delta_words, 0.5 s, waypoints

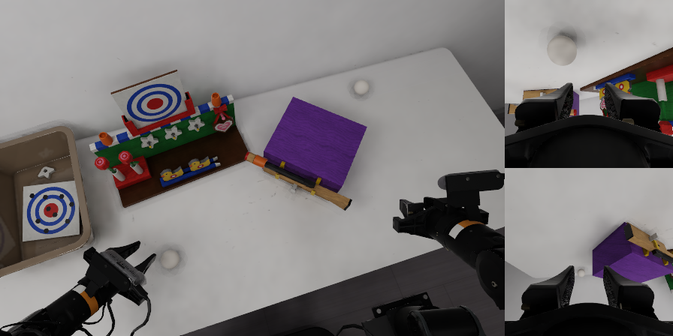R 299 568 166, -4 80 59, -100 2 -9, 38. L -226 679 95, 45 62 64, -81 -2 58, 36. Camera 767, 0 92 39, 100 0 0

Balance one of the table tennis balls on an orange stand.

R tipaway 0 open 1 L right 12 down 25 near 21 tipnear 5 cw 5 tipleft 3
